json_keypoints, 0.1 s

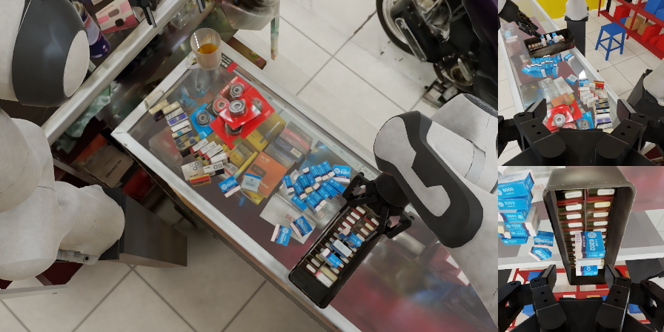R 360 -96 133, -60 4 -80, -10 -99 3, 60. L 417 411 313, -40 -67 -63, -86 51 0, 85. Camera 131 8 968, 21 17 -96, 63 -78 0
{"right": {"points": [432.1, -101.0, 228.9, 364.4, -56.6, 131.8, 356.2, -135.7, 133.9]}, "left": {"points": [464.9, 491.3, 388.0, 371.8, 438.1, 312.6, 462.0, 384.4, 312.4]}}

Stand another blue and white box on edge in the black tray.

{"right": {"points": [387.1, -82.2, 246.2, 342.7, -42.6, 133.9, 323.0, -123.5, 144.5]}, "left": {"points": [465.1, 491.3, 388.0, 372.0, 438.2, 312.7, 462.1, 384.4, 312.4]}}
